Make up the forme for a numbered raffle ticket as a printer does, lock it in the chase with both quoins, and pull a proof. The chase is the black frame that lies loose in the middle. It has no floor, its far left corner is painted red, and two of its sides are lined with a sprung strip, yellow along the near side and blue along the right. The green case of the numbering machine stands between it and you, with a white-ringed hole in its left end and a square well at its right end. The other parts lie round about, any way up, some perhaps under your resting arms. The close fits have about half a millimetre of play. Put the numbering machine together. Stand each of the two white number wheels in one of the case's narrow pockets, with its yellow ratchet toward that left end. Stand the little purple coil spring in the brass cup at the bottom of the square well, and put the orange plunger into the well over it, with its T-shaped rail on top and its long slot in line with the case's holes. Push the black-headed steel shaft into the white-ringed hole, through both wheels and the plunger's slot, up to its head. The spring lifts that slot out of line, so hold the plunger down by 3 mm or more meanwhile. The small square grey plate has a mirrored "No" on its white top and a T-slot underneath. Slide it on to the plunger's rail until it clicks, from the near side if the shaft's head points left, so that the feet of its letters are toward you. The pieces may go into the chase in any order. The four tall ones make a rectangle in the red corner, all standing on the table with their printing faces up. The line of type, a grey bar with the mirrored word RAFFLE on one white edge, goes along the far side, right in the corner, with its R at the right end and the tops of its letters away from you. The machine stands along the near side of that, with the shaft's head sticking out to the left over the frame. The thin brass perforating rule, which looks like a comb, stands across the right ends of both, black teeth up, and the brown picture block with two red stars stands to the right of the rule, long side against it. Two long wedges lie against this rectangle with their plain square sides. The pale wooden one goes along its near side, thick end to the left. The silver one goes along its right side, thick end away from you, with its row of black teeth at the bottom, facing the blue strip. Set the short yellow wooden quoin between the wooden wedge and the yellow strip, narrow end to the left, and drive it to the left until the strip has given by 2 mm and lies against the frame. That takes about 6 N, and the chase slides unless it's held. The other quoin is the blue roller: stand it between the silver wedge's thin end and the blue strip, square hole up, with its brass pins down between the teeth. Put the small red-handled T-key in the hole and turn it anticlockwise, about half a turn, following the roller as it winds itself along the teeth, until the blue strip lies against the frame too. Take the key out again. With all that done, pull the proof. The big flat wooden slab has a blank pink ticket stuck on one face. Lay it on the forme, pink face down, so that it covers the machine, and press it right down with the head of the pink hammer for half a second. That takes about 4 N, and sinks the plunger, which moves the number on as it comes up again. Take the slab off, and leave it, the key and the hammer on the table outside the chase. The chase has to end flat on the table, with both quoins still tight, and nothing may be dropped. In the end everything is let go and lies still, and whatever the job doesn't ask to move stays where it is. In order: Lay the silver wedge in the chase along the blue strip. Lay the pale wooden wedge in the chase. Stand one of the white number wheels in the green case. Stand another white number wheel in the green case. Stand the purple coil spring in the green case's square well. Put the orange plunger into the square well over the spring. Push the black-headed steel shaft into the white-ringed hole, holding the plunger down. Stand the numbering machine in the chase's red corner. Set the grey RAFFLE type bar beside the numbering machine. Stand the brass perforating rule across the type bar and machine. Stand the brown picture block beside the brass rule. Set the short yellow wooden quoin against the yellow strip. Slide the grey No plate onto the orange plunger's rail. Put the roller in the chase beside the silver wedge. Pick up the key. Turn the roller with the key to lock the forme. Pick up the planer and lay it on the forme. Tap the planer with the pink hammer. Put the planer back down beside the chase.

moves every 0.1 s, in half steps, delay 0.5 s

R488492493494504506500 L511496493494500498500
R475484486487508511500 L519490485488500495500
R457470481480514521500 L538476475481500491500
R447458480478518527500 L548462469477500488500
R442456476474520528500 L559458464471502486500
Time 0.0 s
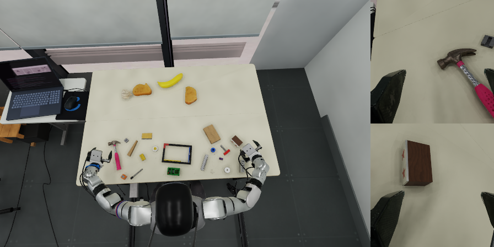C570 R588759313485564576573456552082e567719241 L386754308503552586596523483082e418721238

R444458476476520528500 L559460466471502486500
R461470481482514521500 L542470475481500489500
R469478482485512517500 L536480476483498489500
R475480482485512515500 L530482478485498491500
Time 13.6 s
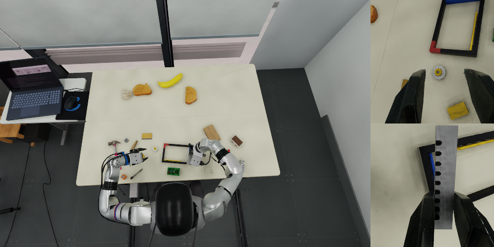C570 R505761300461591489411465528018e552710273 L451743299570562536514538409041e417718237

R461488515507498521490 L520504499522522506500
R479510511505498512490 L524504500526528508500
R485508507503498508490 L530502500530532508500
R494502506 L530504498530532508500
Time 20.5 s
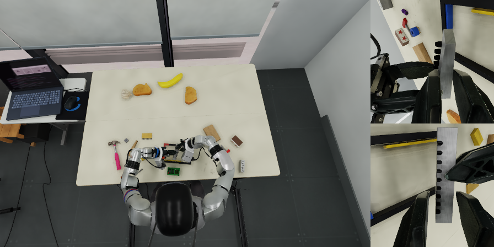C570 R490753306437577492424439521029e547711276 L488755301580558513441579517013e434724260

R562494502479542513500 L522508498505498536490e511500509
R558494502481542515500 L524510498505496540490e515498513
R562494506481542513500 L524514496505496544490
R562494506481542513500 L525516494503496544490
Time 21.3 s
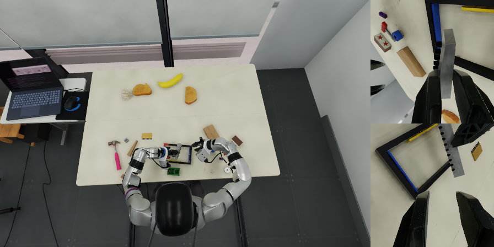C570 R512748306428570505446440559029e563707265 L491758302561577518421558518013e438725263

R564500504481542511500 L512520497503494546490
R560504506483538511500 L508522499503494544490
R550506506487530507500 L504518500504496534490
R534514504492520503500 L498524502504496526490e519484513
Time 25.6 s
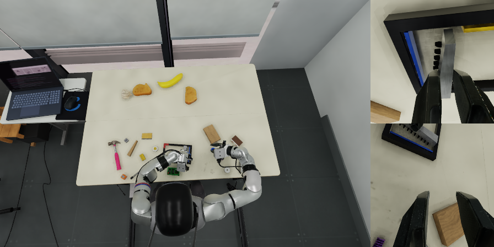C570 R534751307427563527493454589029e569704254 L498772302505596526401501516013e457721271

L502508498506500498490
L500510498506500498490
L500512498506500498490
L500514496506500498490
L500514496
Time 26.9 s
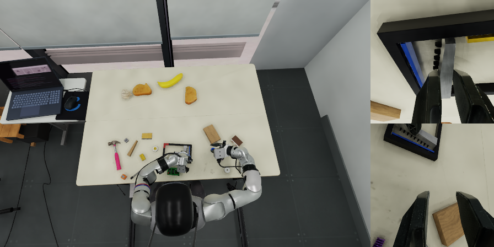C570 R534751307427563527493454589029e569704254 L498775303506594534401501516013e456724269

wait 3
L500502498502500500514
L500502498502500500508
L500486500502500500505
L500466504
L494452504498492494500
L488446501497484490500
L476458500495472484518
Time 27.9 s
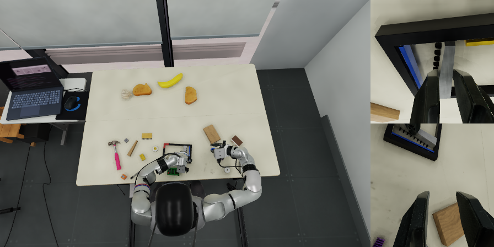C570 R534751307427563527493454589029e569704254 L498776302506594534401501516022e455724269

L468474500493464479518
L464486499494460477510
L464486503494458477500
L464488503496458478500e461500487
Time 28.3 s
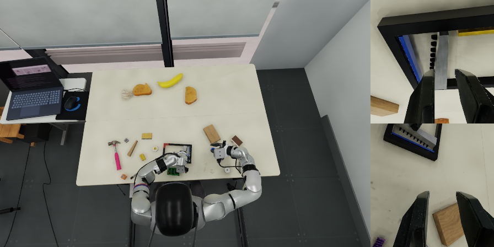C570 R534751307427563527493454589029e569704254 L496770303505594535401501512021e453724269

L466486506496458478500e461496489
L468490502494460477500
L470492498494460477500
L464490503496458478500
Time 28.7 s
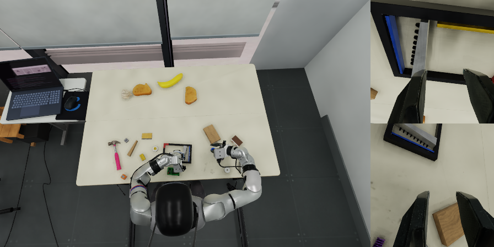C570 R534751307427563527493454589029e569704254 L489768302508594532401512489038e446725266

L462488505496456478500
L460488505496458478500e465494482
L460488505496458478500e465490484
L460490505496458478500
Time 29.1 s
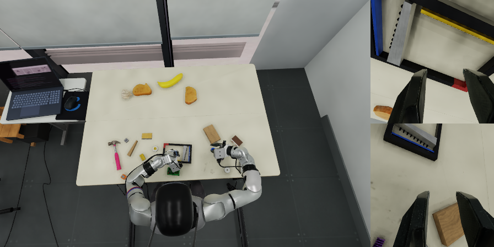C570 R534751307427563527493454589029e569704254 L482767302510595531409521465038e440726263

L468492502494458475500
L461488507496456478500
L457488507495456480500
L457490507495458480500e475490480
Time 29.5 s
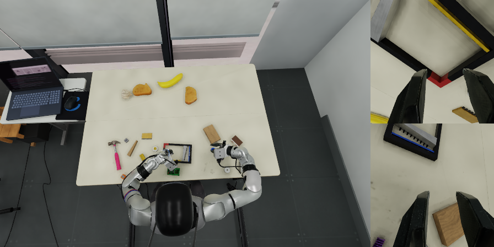C570 R534751307427563527493454589029e569704254 L474766303512594532424529442038e435727258

L457490507495458480500e473488482
L456490505496458478500
L462492503496458478500
L455490507497456480500
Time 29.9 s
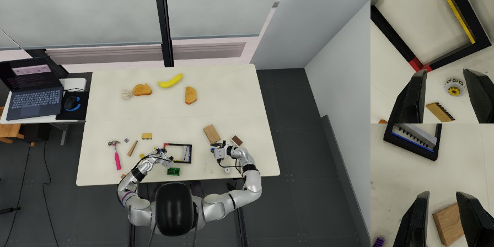C570 R534751307427563527493454589029e569704254 L467765303516594531444534424038e430726254

L455488509497456480500
L453488509497456480500
L453488507495458480500
L451490507495456480500e483490487
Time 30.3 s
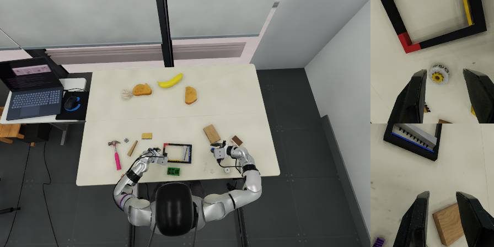C570 R534751307427563527493454589029e569704254 L460765303519593531468536412038e427726251

L449492506495456480500e483488487
L452494505493456479500
L452494505495456480500
L448494504495454482500
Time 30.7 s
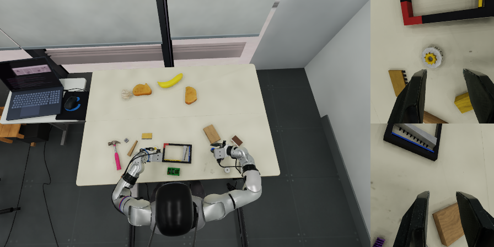C570 R534751307427563527493454589029e569704254 L453764304521592534495536407038e425726247

L446494504495454482500
L448492504495456482500
L450494504493456479500
L450494504493456479500
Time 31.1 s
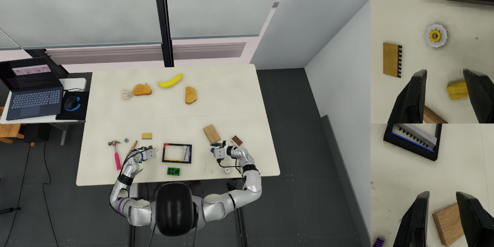C570 R534751307427563527493454589029e569704254 L446763305523590536523531408038e424725245

L450496502493456479500
L450492502495456480500
L450492502495456480500
L452494503495456480500
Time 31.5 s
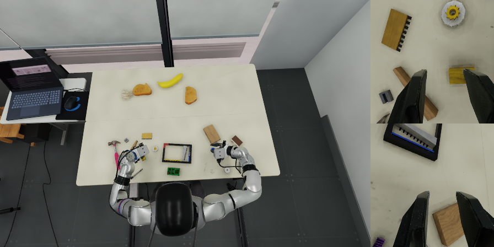C570 R534751307427563527493454589029e569704254 L437762305523589539548525416038e423725244

L452494503495456480500
L466494502497470486500e492488503
L470496502497474488500e492488503
L470498502497476490500
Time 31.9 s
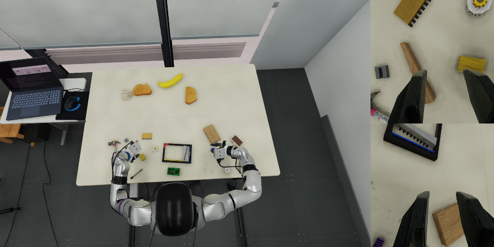C570 R534751307427563527493454589029e569704254 L429762306523588542570515430038e423725244

L470502502497476490500
L476500500499480492500
L486504501498488496500
L490508501500492498500
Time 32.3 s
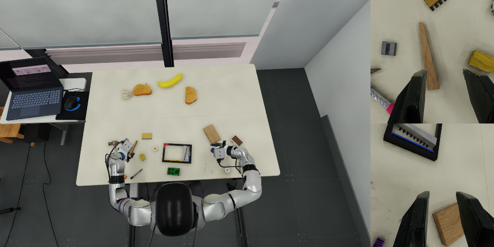C570 R534751307427563527493454589029e569704254 L423761306522587544584506445038e423725245

L492512501
L492512501500496498500
L492512499
L492506499
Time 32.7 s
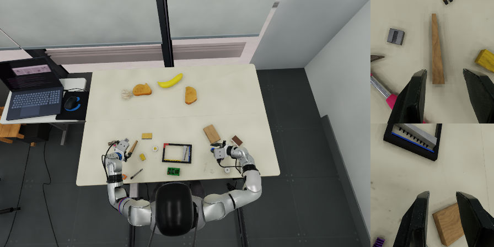C570 R534751307427563527493454589029e569704254 L420762306522587545589501455038e423724245

L496498502
L496496502
L496496502
L496496502
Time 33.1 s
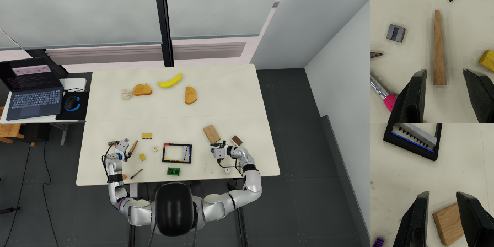C570 R534751307427563527493454589029e569704254 L419765306521587545590500457038e424725246

L496496502
L498498502
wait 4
L501510508
L503522514
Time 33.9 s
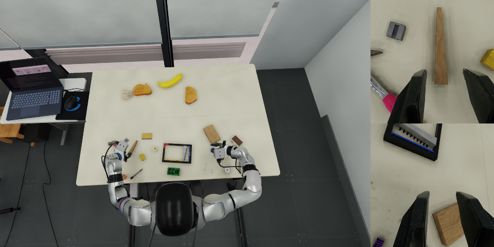C570 R534751307427563527493454589029e569704254 L418765307521587545590500457038e424725246

L507532519
L509536515498500500500
L507530513
L506522506
L504518504
L506518506
L506516506
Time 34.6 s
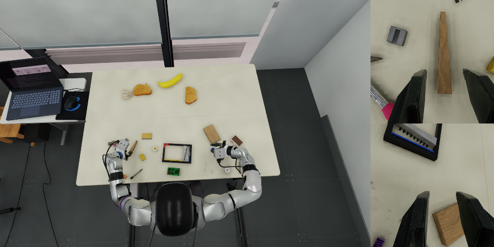C570 R534751307427563527493454589029e569704254 L419768310522586546591499458038e425725248

L506516504
L506518504
L506516506
L504510502500502502494
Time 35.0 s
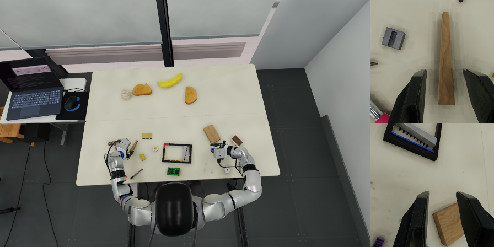C570 R534751307427563527493454589029e569704254 L420771311522586546591499459038e427726250

L504506500500502502494
L504504500
L504504500
L504504498
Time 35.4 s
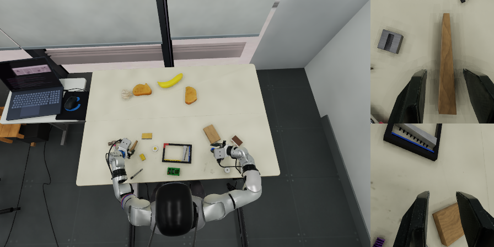C570 R534751307427563527493454589029e569704254 L420773312522586546591499459038e428726251

L502504498
L502502498498500500473
L502500500498500500473
L502500500498500500485
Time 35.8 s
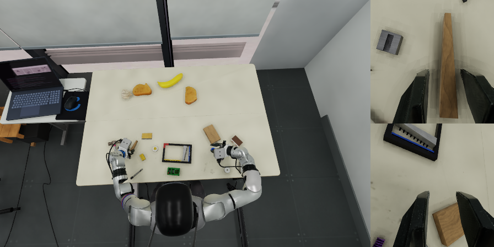C570 R534751307427563527493454589029e569704254 L420774313522586546591499459033e428726252

L500500500500500500493
L500500500500500500493
L500500500500500500493
hold
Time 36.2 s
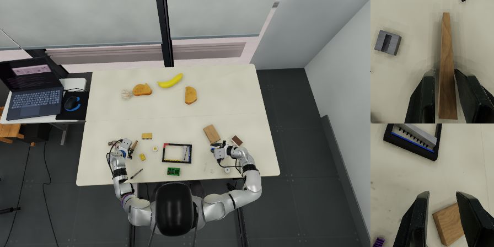C570 R534751307427563527493454589029e569704254 L420774312522586546591499458013e428726252

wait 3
R507506488499500488531 L500484500
R516512477498498474531 L500468500
R522520465497498460519 L524454496500512500490
R521524459495496456500 L547452489500526502490
R523524458493496453500 L569462487502538502490
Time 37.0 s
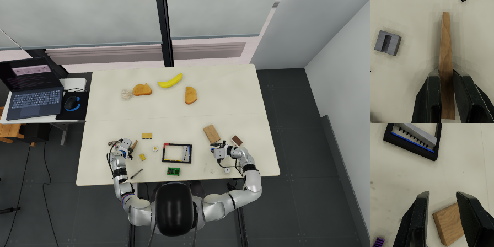C570 R534751307427563527493454589029e570703253 L420774312521586546591500458013e428726252

R523526458493496455500 L579472486502542502490
R516520471496498470500 L553486490500528502490
R518520471496498470500 L555488490500528502490
R522520467497498464500 L561490486500534502490
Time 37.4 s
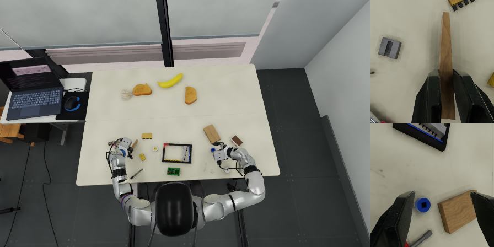C570 R538752303441576526484457589059e571697251 L424768312525586544588499453013e427726251

R522516473498498470500 L551490492502528502490
R520518471496498468500 L555492490502530502490
R524520468497498462500 L565490489502534500490
R522516471496498468500 L555490492502528500490
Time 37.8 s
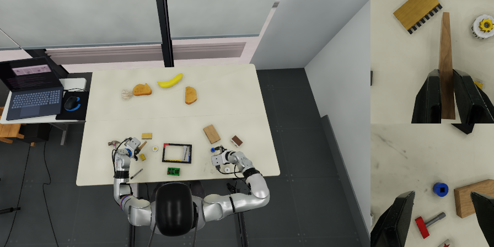C570 R541754298457587523475463590059e572691248 L436765310533586538577499436013e427726250

R524514472498498468500 L559492492502530500490
R528516468497498462500 L567492489502536500490
R524514474496498468500 L555494492502530500490e499490514
R524514472496498468500 L557496490502530500490e499488516
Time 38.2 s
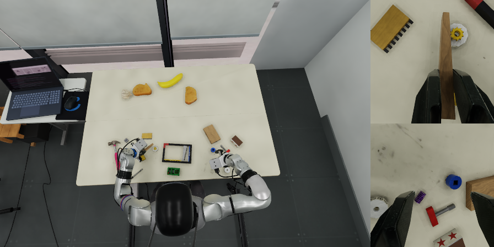C570 R544756293475594521467471590059e572688247 L446764307539587531563500422013e427726250

R526518468497496464500 L567496487500534500490
R520514473498496470500 L559496488500528498490
R522512473498496468500 L561496486500530498490
R526514468497498462500 L569498485500536498490
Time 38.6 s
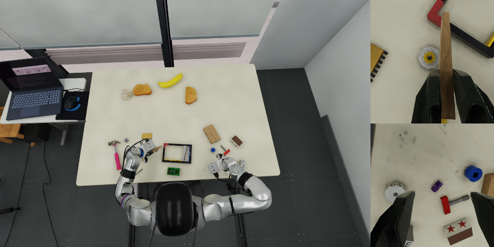C570 R548758288493598520462479590059e572688247 L456762306543587525547502412013e429726252

R518512473498496470500 L559496490500530498490
R520514477500496472500 L551502490500526500490
R522516477500498472500 L545504491500524500490
R516520475498496474500 L551502492500526500490e514488525
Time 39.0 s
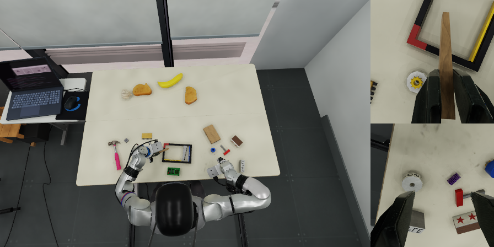C570 R551760284510598518458487590059e572691247 L465762304546587517532502405013e430725256

R511512483499496482500 L532500494500518500490e507486519
R509514489501498488500 L523512492498510498490
R505520492500498494500 L514520495498506498490
R500522494 L514522499
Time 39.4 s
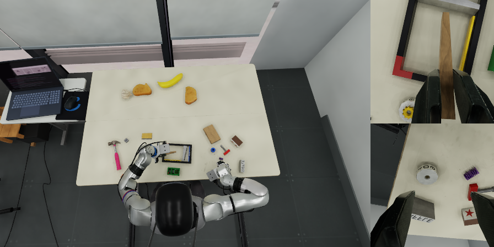C570 R555762279527595516455497590059e572695249 L476762302549587508513502401013e433725259

R500518494 L510518499498504498490
R498512496 L506514500
R498506496 L504514500
R496504496 L504516500
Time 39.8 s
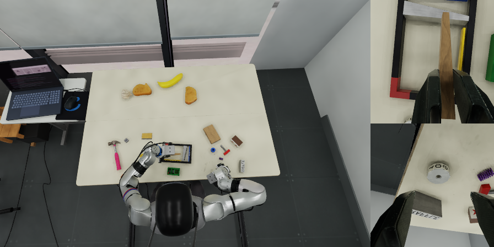C570 R556764278534592517455501589059e572700249 L480764301548587505504503400013e435724262

R496504496 L504516500
R496504496 L502510502
R496504498 L502504502
R496502498
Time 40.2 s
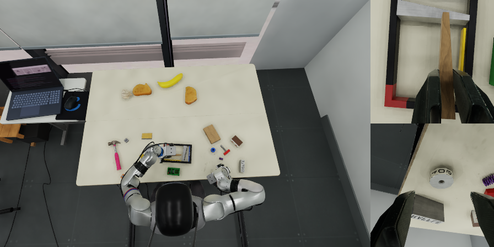C570 R557766277536592516455502590059e571702250 L481767300549587503502502400013e436725261

L504498500
hold
hold
hold
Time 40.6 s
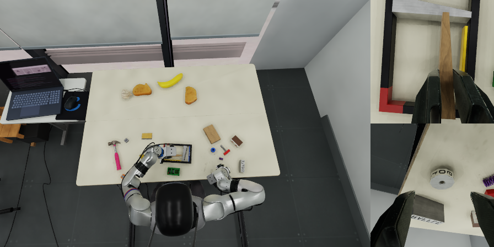C570 R557766277535592516455502589059e571702249 L481769300549587503502502400013e436725261

hold
L500498500502500498490
L498500500
L498504500
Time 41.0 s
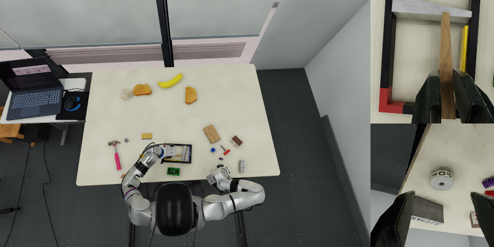C570 R557767277535592517454502589059e571702249 L482769300549587503503502400013e436725261

L498510502
L498512500
L498514500
L500516500
L498516500
L496516498
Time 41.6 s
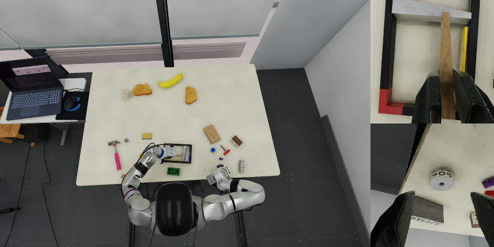C570 R556767277535592517454502589059e571702249 L482770300550587504502503400013e436726260

L492518497
L494514500
L496510500
L498506500
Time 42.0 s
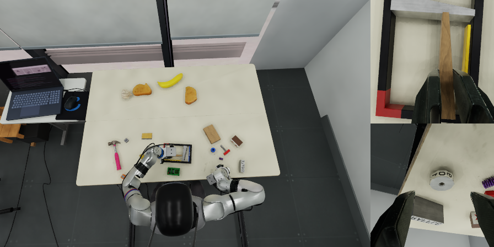C570 R556767277535592517454502589059e571702249 L482772300550586504503503400013e436726260

L500504498
L498504498
L498504498
hold
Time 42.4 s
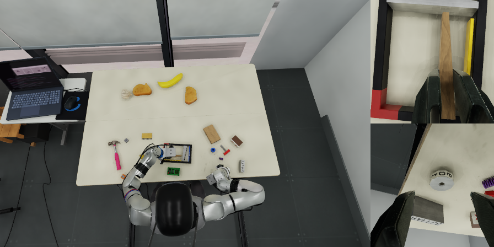C570 R556767277535592517454502589059e571702249 L481773300550586504503503400013e437727260

hold
hold
hold
R508512505502502494500 L500500500500502500514
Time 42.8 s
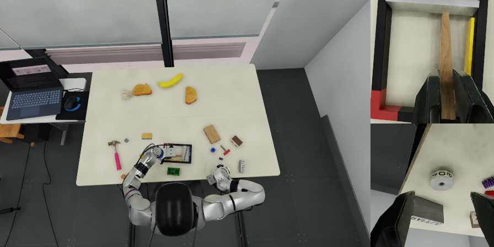C570 R556767277535592517454502589059e571703250 L481774300550586504503503400013e437727260

R515524511505502488500 L500500500500502500505
R525532516507504482500 L500490500
R531534516510504479500 L500478502
R525522512507504484500 L500478502
R520514507505502490500 L498472504
R516508503 L496468502
R510508505 L494466502
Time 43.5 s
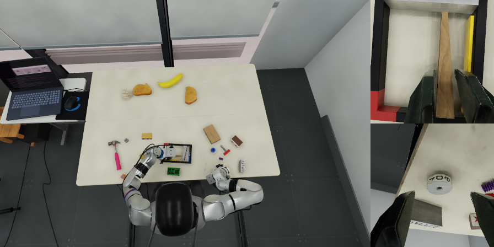C570 R557770278539590519454501589059e570706250 L481774300550587503502503400018e436727260

R508508505 L496470502
R504506500 L500476502
R504508500 L500480502
R506508500 L498480502
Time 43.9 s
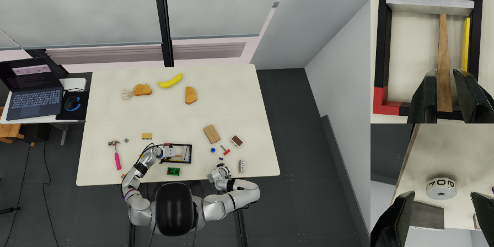C570 R560774279545587520456502590059e569710251 L480771300549587503502503400018e435726260

R506510502 L494478502
R508510503 L494476502
R506506502 L498482500
R504504500500502498494 L500488502
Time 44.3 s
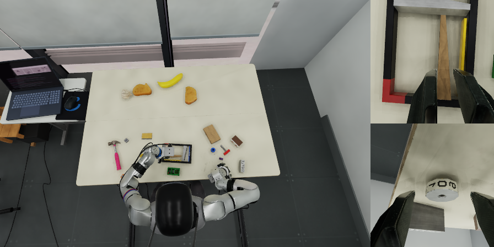C570 R561775280545587521456501590059e569710251 L479767300549587503501503400018e434725260

R502502500500502500494 L502492502
L502492502
R504498500 L502492502
R506498498 L502492502
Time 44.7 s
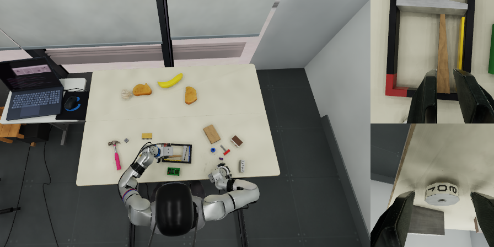C570 R562776280545587521455501589059e569711251 L477765300549587503501503400018e433724260

R504500498 L502494502
R502500500498500500468
R500500500500500500468
R500500502500500500481
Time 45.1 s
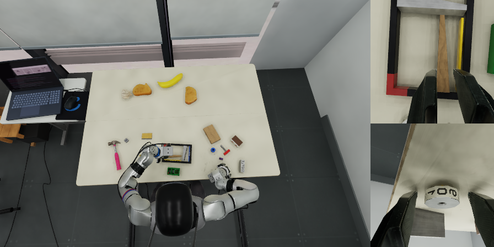C570 R562776280545587521456501590054e569711251 L477765300549587503501503400018e433724260

R502498502500500498489
R502500500500500500490
R500500502500500500490
hold
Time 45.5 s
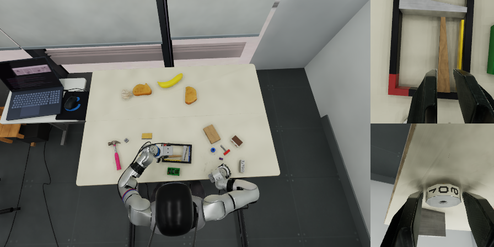C570 R562776280545587521456502590033e569711251 L478764300550587503502503400018e433723260

hold
hold
hold
R498484500 L488500503500486500540
R498468500 L478498504500472498540
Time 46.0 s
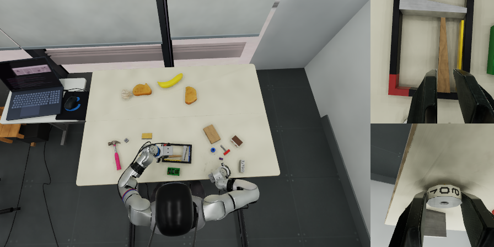C570 R562776280546587520456502590033e569711251 L478764300550587503502503400018e433723260

R476456498497504512490 L465498508500460498526
R450458500496506526490 L463496511500456498507
R430472495493510538490 L461494513498454498500
R424484493491512541490 L459496513498452498500
R420490496491512543490 L457496511498452500500
